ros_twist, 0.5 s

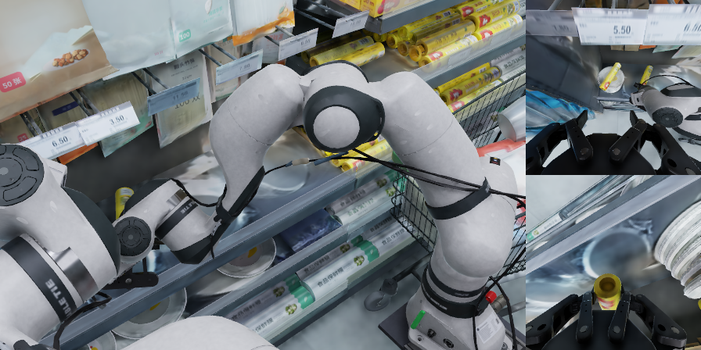R 565 156 76, 61 -13 -78, 43 89 19, 48. L 353 361 412, 51 1 -86, 2 -100 -1, 89. Camera -264 384 1052, 58 -45 -68, -61 -79 0

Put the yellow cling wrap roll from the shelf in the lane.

right_twist: {linear: {x: 0.006, y: -0.134, z: 0.060}, angular: {x: 0.06, y: -0.15, z: -0.33}}
right_gripper: {position: 0.008}
left_twist: {linear: {x: 0.000, y: 0.000, z: 0.000}, angular: {x: 0.00, y: 0.00, z: 0.00}}
left_gripper: {position: 0.089}
